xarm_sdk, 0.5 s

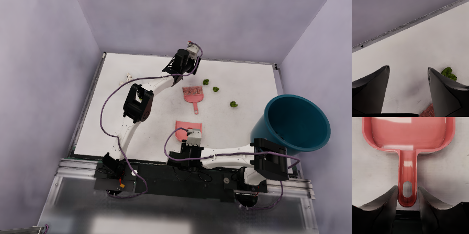R 118 -27 50, 70 5 -71, 0 -100 -6, 28. L 613 -23 127, 83 -45 -33, -47 -88 -1, 58. Camera -161 19 947, 46 3 -89, 8 -100 1
right.set_servo_cartesian([118.1, -27.3, 50.4, -175.0, -44.3, -3.4])
right.set_gripper_position(282)
left.set_servo_cartesian([613.4, -23.5, 126.5, -179.1, -70.9, -29.1])
left.set_gripper_position(586)

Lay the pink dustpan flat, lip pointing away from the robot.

right.set_servo_cartesian([122.8, -38.5, 46.4, -179.5, -45.3, -0.3])
right.set_gripper_position(0)
left.set_servo_cartesian([614.5, -23.4, 128.5, -178.9, -71.2, -29.3])
left.set_gripper_position(582)
